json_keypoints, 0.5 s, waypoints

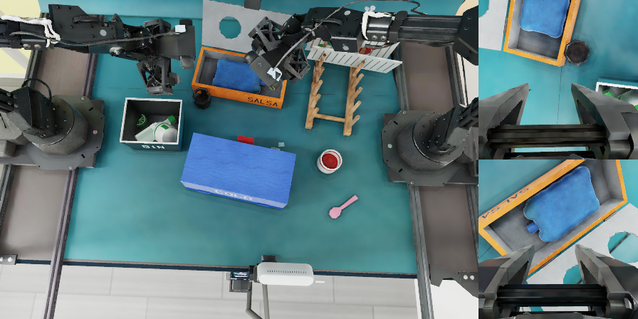R 169 -45 121, 14 38 -91, 57 72 39, 48. L 128 159 152, 27 -36 -89, -96 -8 -26, 49. Camera -277 6 836, 27 0 -96, 4 -100 1
{"right": {"points": [151.8, -90.7, 230.5, 149.1, -69.8, 107.6, 188.0, -20.6, 133.9]}, "left": {"points": [95.1, 202.3, 259.3, 94.8, 155.8, 143.5, 160.8, 161.3, 161.4]}}

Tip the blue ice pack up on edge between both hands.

{"right": {"points": [133.4, -112.7, 197.1, 138.6, -83.5, 76.0, 147.2, -25.1, 109.5]}, "left": {"points": [122.5, 196.4, 235.8, 116.5, 154.6, 118.4, 170.7, 123.7, 146.5]}}
